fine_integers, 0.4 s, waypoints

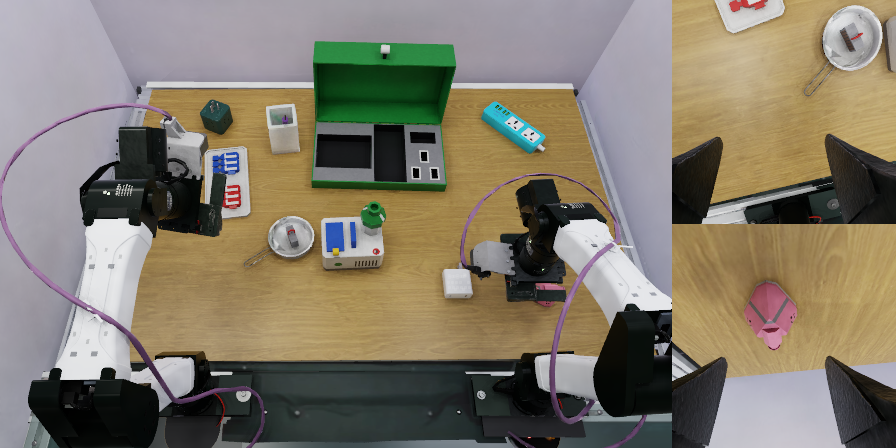R 203 -351 77, 6 -13 -99, 100 -5 7, 79. L 257 292 210, 55 -14 -82, -19 -98 3, 82. Camera -172 50 947, 49 0 -87, 0 -100 0
20348,-35075,7665,21791,20655,-719,7855,25660,29207,21028,29038,-2621,9042,8203

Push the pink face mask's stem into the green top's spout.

19705,-36037,8037,21501,21181,-1880,7950,26780,30001,20397,29357,-2363,9202,8246
